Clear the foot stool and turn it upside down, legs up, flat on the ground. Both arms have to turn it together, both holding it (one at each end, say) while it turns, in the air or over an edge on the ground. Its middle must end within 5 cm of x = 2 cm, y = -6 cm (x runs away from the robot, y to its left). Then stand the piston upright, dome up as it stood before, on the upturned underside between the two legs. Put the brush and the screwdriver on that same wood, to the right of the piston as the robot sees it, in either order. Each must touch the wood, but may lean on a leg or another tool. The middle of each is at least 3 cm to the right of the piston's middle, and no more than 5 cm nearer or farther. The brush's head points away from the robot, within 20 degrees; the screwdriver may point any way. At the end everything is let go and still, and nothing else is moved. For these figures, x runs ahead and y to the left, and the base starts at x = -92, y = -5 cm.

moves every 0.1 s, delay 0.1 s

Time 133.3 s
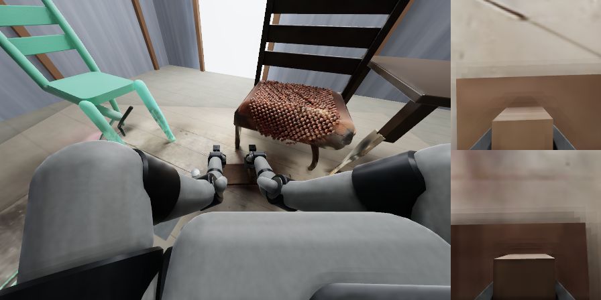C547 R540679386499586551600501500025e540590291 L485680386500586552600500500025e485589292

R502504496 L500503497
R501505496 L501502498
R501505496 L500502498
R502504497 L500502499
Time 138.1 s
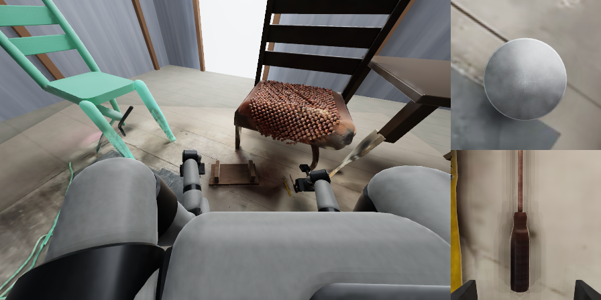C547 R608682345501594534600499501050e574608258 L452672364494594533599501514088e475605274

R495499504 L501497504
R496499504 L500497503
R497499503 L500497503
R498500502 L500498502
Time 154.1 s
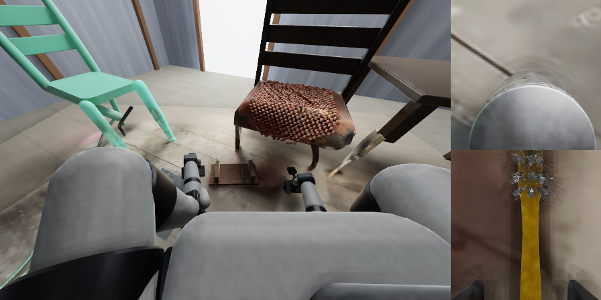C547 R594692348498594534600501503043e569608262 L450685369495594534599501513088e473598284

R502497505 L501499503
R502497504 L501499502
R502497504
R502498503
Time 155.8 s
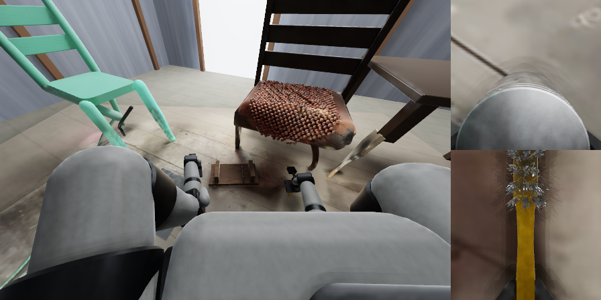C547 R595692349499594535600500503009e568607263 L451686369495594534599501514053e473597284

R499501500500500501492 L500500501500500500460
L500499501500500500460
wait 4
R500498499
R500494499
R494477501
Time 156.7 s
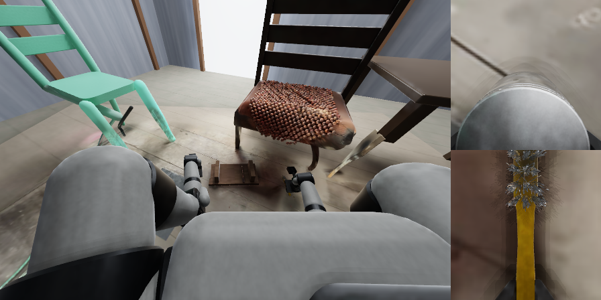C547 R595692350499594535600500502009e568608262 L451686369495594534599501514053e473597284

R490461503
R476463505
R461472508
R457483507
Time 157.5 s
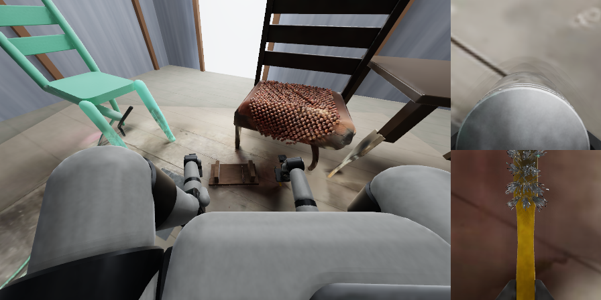C547 R575672355498594535600501502009e562609262 L451686369495594534599500514053e473597284

R472489507502500499492
R464487510503500499492
R472491508
R474496504
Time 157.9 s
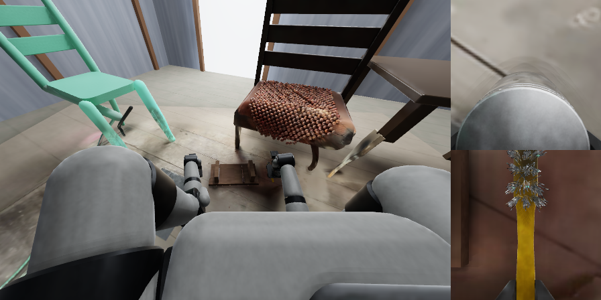C547 R564668359499593537600500503009e555609264 L451686369495594534599500514053e473597284

R470497505
R464495508
R470496506
R475498506
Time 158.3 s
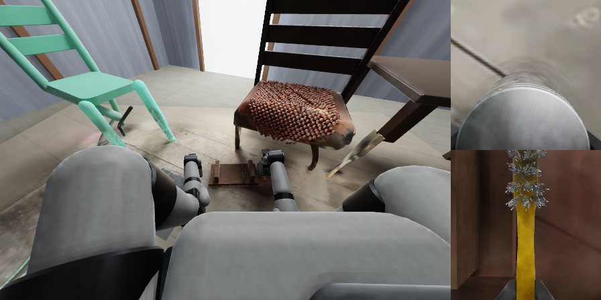C547 R555667361500593537600500502009e549608266 L451686369495594534599500514053e473597284

R471501507498501500492
R462501509497501500492
R472495511
R472493513
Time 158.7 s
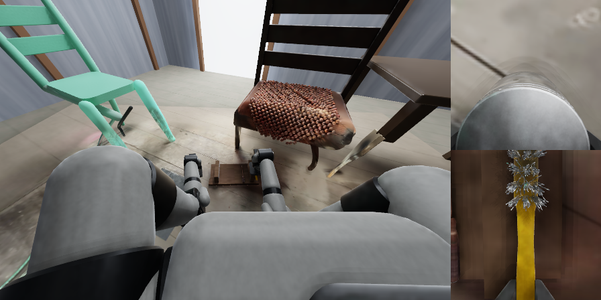C547 R542668362499595533600501501009e540605270 L451686369495594534599500514053e473597284

R470497511
R462499511
R473496510
R474497510501501500492
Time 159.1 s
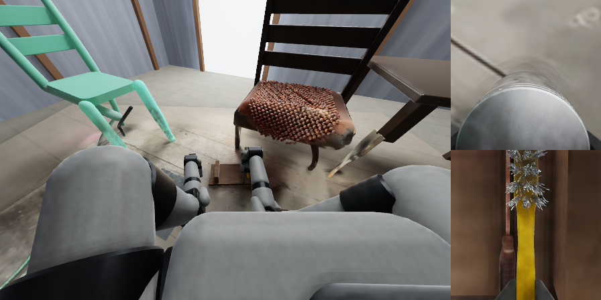C547 R530668366499595533600501501009e532601274 L451686369495594534599500514053e473597284

R470501510
R471502506
R481506505
R491513504
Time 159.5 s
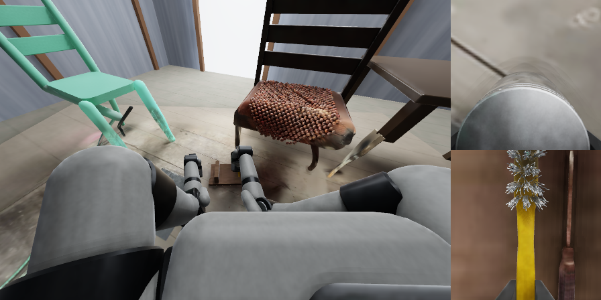C547 R519669369499594533600501501009e527597278 L451686369495594534599500514053e473597284

R494524499
R496525499
R501517502
R501510505
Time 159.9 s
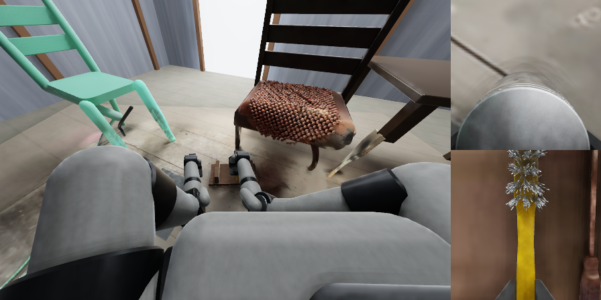C547 R517678368499595533600501501009e526595280 L451686369495594534599500514053e473597284

R501508506
R501509504
R501508502
R501505504
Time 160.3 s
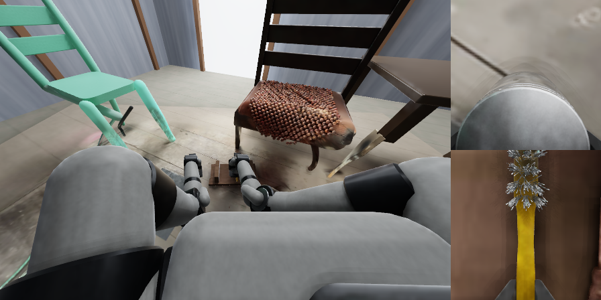C547 R517683368499594533600501501009e528592285 L451686369495594534599500514053e473597284

R502504504
R502505503
R502505503
R502504503
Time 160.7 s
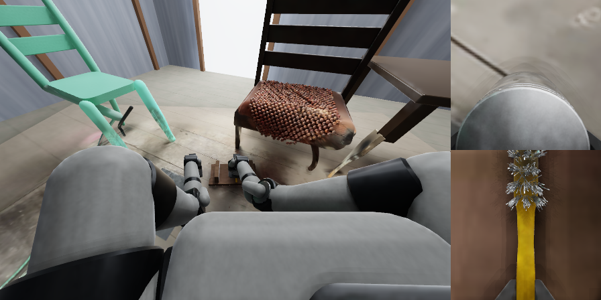C547 R516685368499594533600501501009e529590288 L451686369495594534599500514053e473597284

R504501505
R504498505
R504498504
R504499502
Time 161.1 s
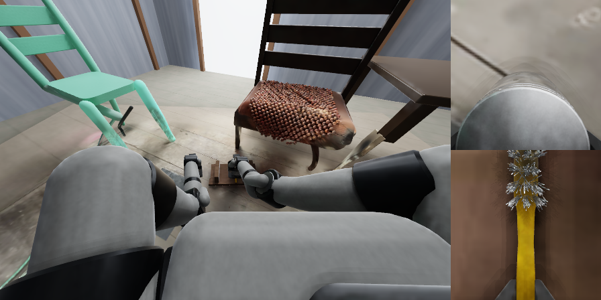C547 R515686369498594533600501501009e531586292 L451686369495594534599500514053e473597284

R503500501e501505497
R503500501e501505497
R503501501
R501503497
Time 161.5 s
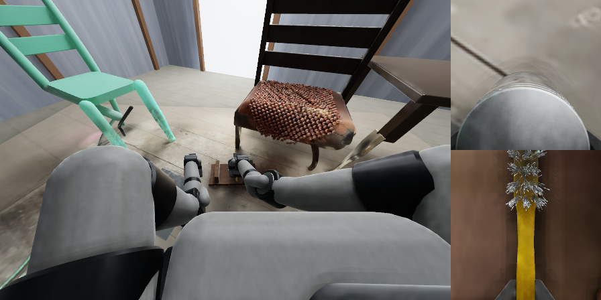C547 R517685370500594535600500501009e532586292 L451686369495594534599500514053e473597284

R500502498
hold
hold
hold
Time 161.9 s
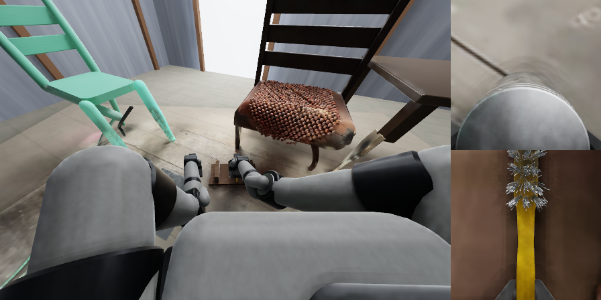C547 R517686369500594534600500501009e532586292 L451686369495594534599500514053e473597284

hold
hold
hold
hold
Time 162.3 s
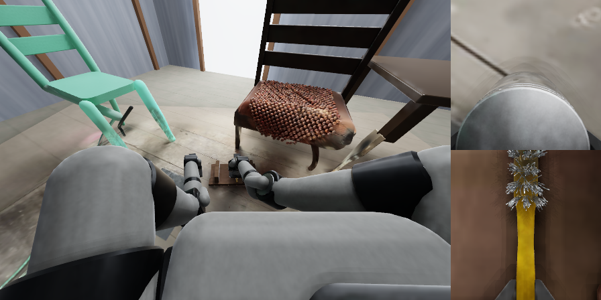C547 R517686369500594534600500501009e532587292 L451686369495594534599500514053e473597284

R500500500500501500515 L500498500
R500500501500501500515 L499494500
R499498500500500501513 L503481501
R498495501e494514486 L507470501
R498496501 L506477500
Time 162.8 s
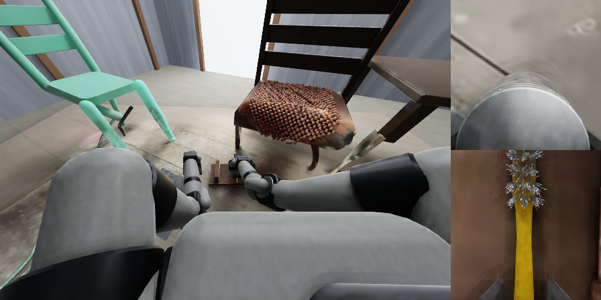C547 R518686369501594533600499500022e531588291 L450681370494594534599501515053e474599283

R497497496 L507486500
R497494495 L509489498
R499486500 L513487499
R499484500 L514486502
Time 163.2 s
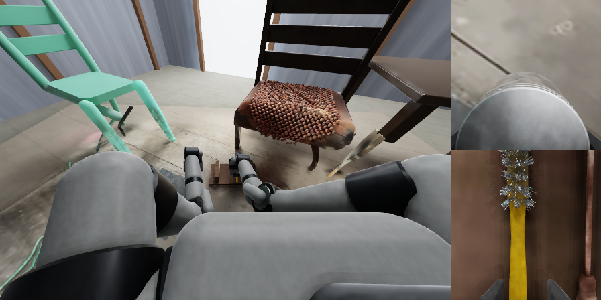C547 R519682369502594534600498500022e529593285 L453672370494594534599501514053e476601280

R499481498 L516485502
R500478498 L518482502
R507479498 L525483502
R514481498 L530484502500501501490
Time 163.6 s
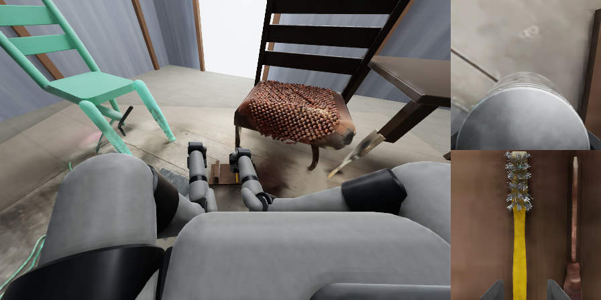C547 R519672370501594534600499500022e528596280 L460665371496594535599500514053e479601279

R516489496 L527489502
R522496496 L529493502500503500490
R528499496 L531496502500504501490
R536498497 L538497502500505500490
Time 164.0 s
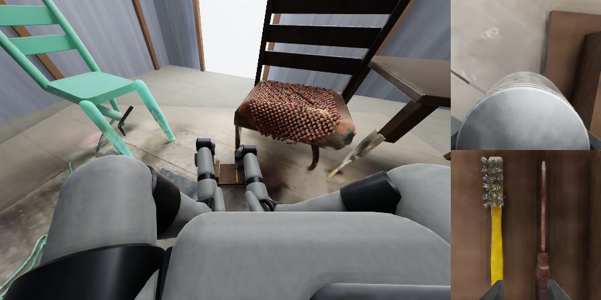C547 R526667369500594534600500500022e530599277 L471660372496594535599500511053e485600279

R523499499 L524498501
R524500501 L523501501499503501490
R530500503 L529504500499504501490
R540498505 L540503502499505500490
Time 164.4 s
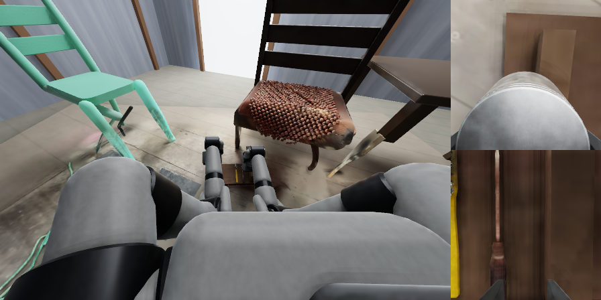C547 R535667367500594533600500501022e536602275 L482659373498594535600500506053e489599280

R529499503 L527500504501503500490
R527502502 L521502503501503501490
R530505503 L522504502501503501490
R539505505500499500500 L529505502500504501490
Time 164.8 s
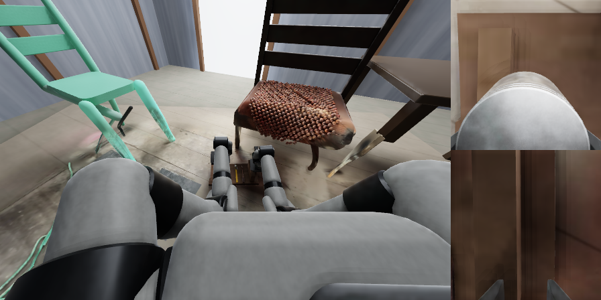C547 R545668367500594533600500501022e542603275 L492659374500594535600500502053e493598280

R529503504 L520504500
R524508503 L512507501
R525515503499499501500 L507511501
R534518503498498500500 L510515500
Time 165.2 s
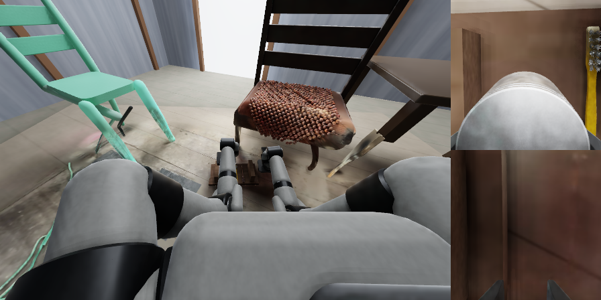C547 R556670368500594533600500502022e550603276 L500661374501594535600500499053e496596281

R526510503 L505510499
R512502505 L503516500
R503500505 L501522501
R502499505 L501520499
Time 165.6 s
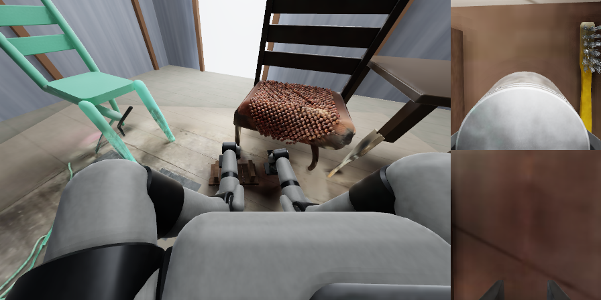C547 R566676367501595530600498503022e556602278 L503668373501594535600499499053e497595282

R500499504 L501514502
R499499503 L500511505
R499499504 L500509506
R499499504 L500510502
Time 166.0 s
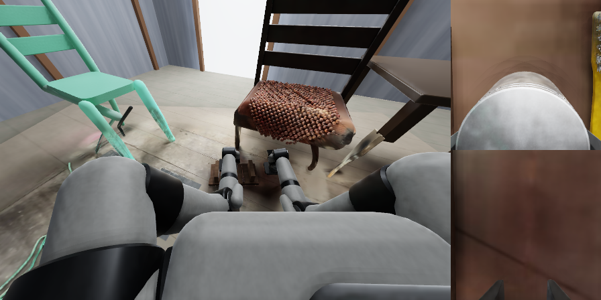C547 R566676367500595530600498503022e556602278 L503675372501594534600500499053e496594284

R499499504 L500508502e493498506
R500499503 L500504504
L499504505
L497507503
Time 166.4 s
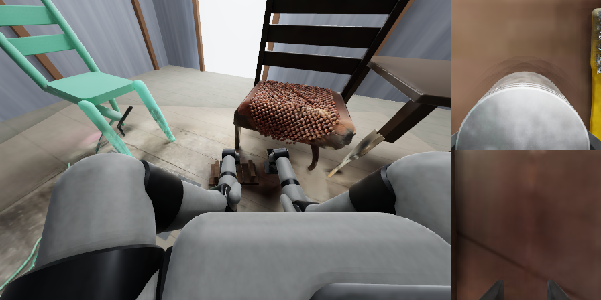C547 R566676368500595531600499503022e556602278 L504678373501594534600499499053e495593286

L498508501
L498504502
L497500503
L497499503
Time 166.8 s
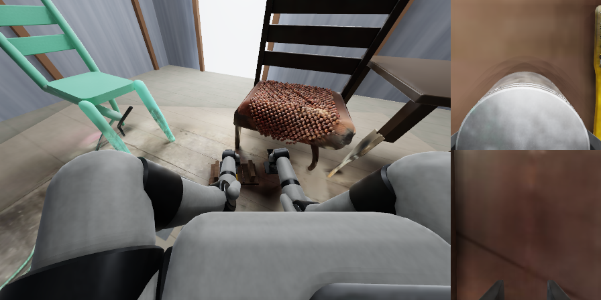C547 R566676368500595531600499503022e556602278 L504681373501594534600499499053e494591287

L498500502
L498501501
L497500502
L498501501
L499501500
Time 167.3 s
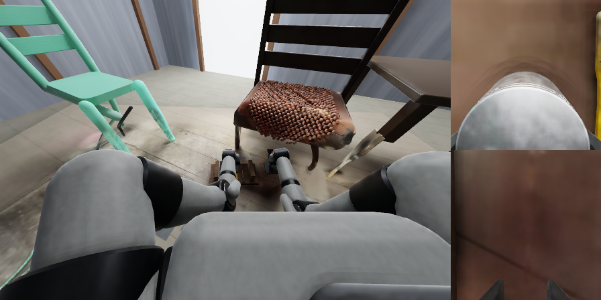C547 R566676368500595531600499503022e556602278 L504680373501594535600500499053e494591288

hold
hold
L500501499500501500517
L500501500500501500517
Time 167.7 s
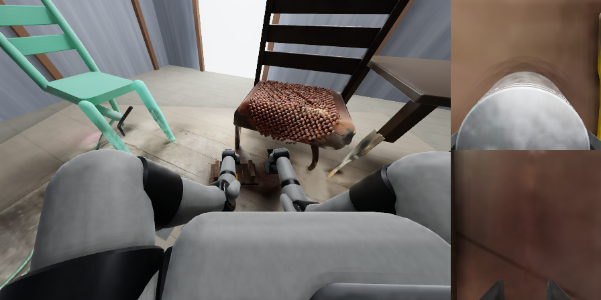C547 R566676368500595531600499503022e556602278 L503680373500594535600500499053e494591288

L500498499500500499516
L500495498
L497477499
L496465494
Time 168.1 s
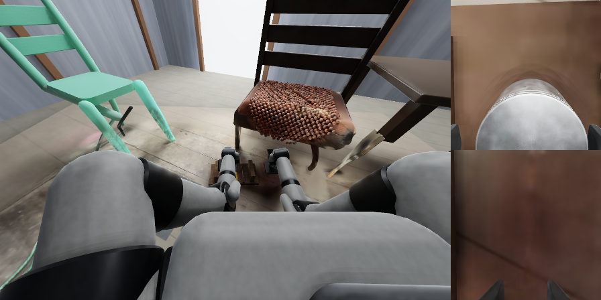C547 R566676368500595531600499503022e556602278 L502676375499593536600501499068e494593286

L483465492502499499500
L471474489504498499500
L464489482503498499500
L465496482502499499500
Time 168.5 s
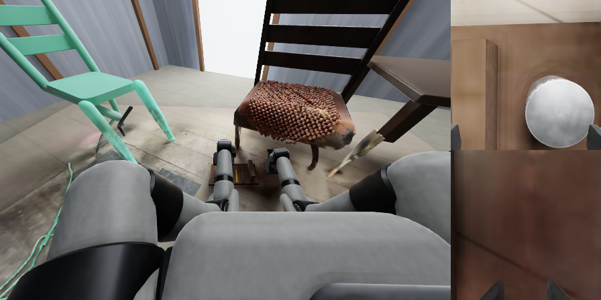C547 R566676368500595531600499503022e556602278 L496661375499591541600501500068e493599278

L473495487502500499500
L486496493
L489497493501500499500
L490497493502500499500
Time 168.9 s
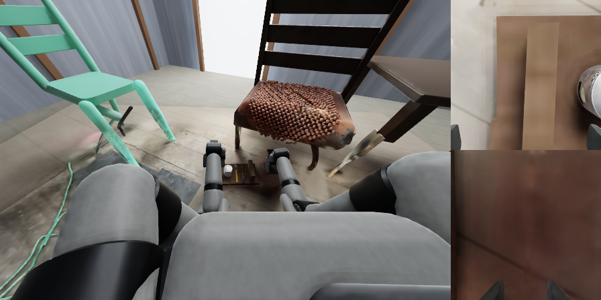C547 R566676368500595531600499503022e556602278 L483658370497590544600502502068e487605272

L488497493
L492499493501500498500
L494499494
L495500495
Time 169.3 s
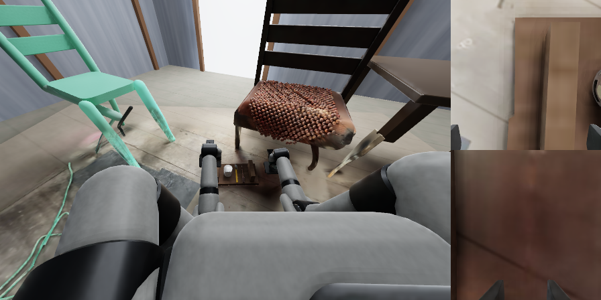C547 R566676368500595531600499503022e556602278 L478656369497589546600502503068e484607269

L496501495
L495501495500500499500
L495500496
L496501496501500499500
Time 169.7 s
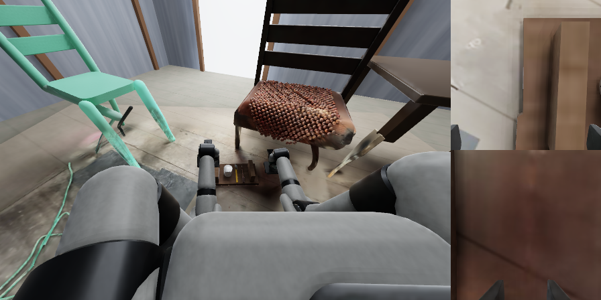C547 R566676368500595531600499503022e556602278 L476654368497588547600502503068e482607268

L498502496
L501503496
L503503497
L503503498
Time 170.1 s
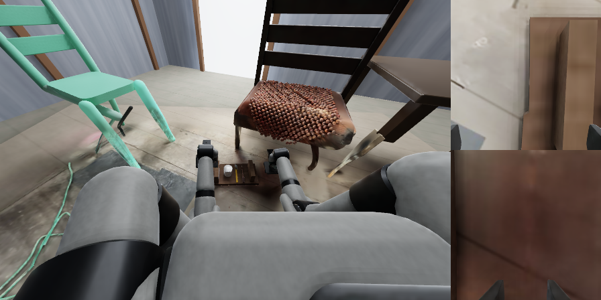C547 R566676368500595531600499503022e556602278 L474654368497588548600502503068e481608266

L503503498
L503503498
L502502498
hold
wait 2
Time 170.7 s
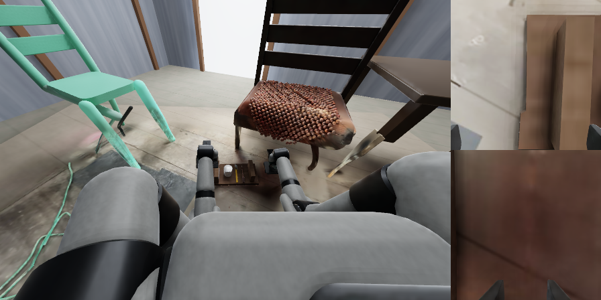C547 R566676368500595531600499503022e556602278 L475655367498588548600501503068e481608266

hold
hold
hold
hold
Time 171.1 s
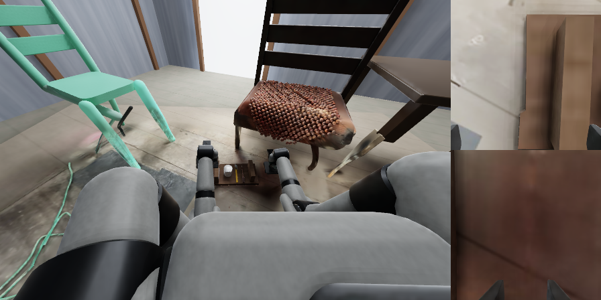C547 R566676368500595531600499503022e556602278 L475655367498588548600501503068e481608266

hold
hold
hold
hold
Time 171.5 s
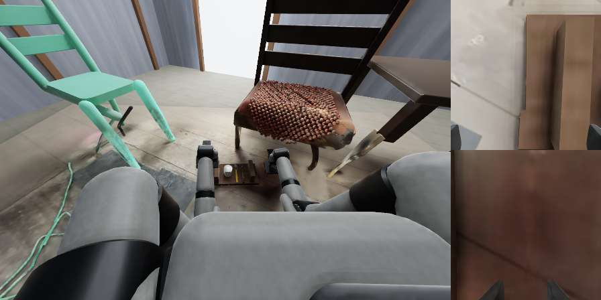C547 R566676368500595531600499503022e556602278 L475655367498588548600501503068e481608266

hold
hold
hold
hold
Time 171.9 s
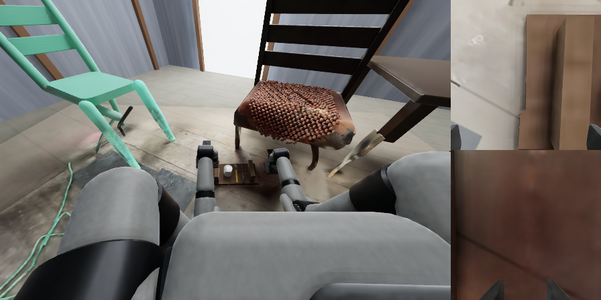C547 R566676368500595531600499503022e556602278 L475655367498588548600501503068e481608266

done
